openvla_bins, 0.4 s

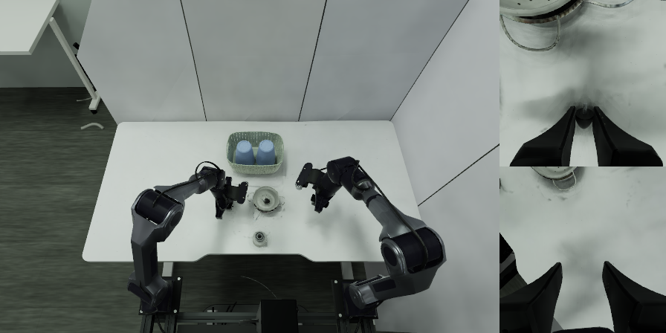R 222 100 939, -7 43 90, 43 -80 42, 45. L -76 143 1064, 16 50 85, -20 86 -47, 19. Camera 1015, -1 -48 -88

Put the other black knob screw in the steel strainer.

128 128 128 128 128 128 117 161 121 85 120 138 135 1
